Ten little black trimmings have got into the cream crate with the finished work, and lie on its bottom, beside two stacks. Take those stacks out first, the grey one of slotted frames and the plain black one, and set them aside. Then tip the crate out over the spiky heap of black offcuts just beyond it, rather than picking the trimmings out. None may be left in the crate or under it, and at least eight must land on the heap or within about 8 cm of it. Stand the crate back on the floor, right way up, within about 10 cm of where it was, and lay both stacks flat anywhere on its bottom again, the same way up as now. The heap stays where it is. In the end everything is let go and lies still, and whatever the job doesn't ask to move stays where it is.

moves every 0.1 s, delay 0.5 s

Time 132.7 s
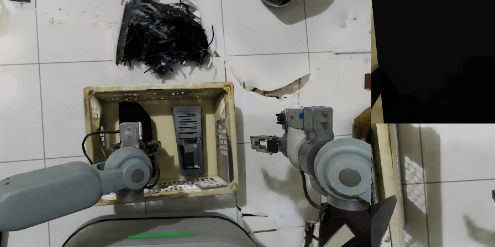C583 R573669246499599515600500505091e640555189 L487713240500599513600499506096e406601213

hold
L500484500
L500467500
L503445503
L505433503
L506428504
L505428503e489485507
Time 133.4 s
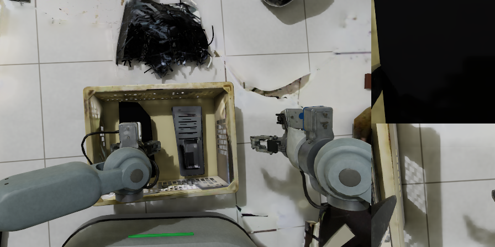C583 R573669246499599515600500505091e640555189 L486712239500599513600499506096e405600213

L481445503
L459461501
L439479499
L438488499
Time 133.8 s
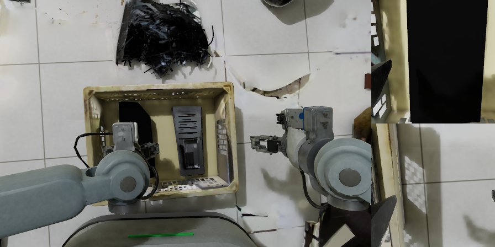C583 R573669246499599515600500505091e640555189 L485691238499599512600501507096e399594214

L433494498
L433495497
L444495497
L455496498
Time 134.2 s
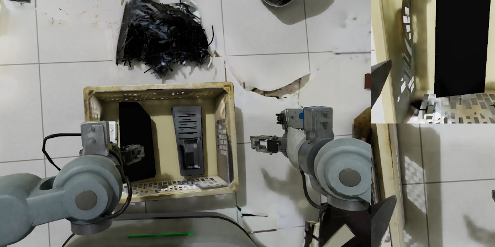C583 R573669246499599515600500505091e640555189 L473673238500599512600499506096e386583210

L478498500
L492499501
hold
hold
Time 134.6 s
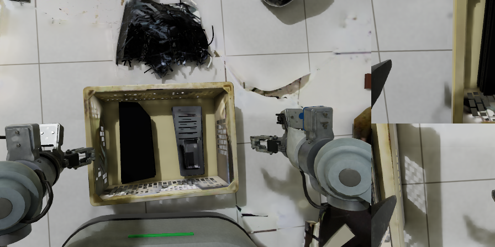C583 R573669246499599515600500505091e640555189 L447670237501599513600499506096e370562196

hold
hold
hold
hold
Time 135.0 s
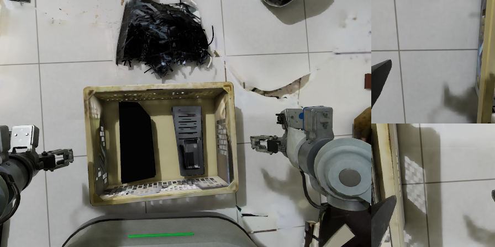C583 R573669246499599515600500505091e640555189 L438669237500599513600499507096e366554190

hold
hold
hold
hold
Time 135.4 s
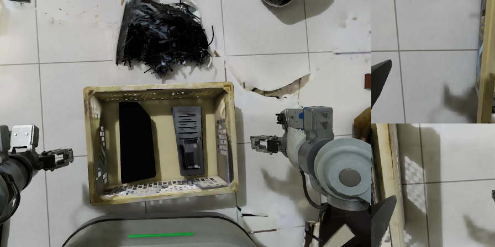C583 R573669246499599515600500505091e640555189 L438669237500599513600499507096e366554190

hold
hold
hold
hold
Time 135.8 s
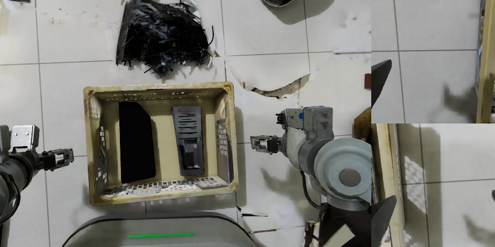C583 R573669246499599515600500505091e640555189 L438669237500599513600499506096e366554190

hold
hold
hold
hold
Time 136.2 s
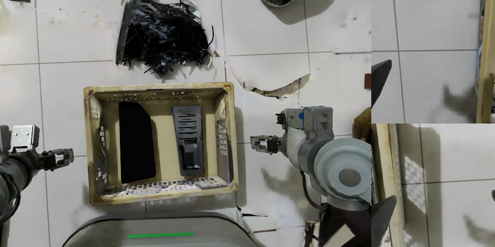C583 R573669246499599515600500505091e640555189 L438669237500599513600499506096e366554190

done
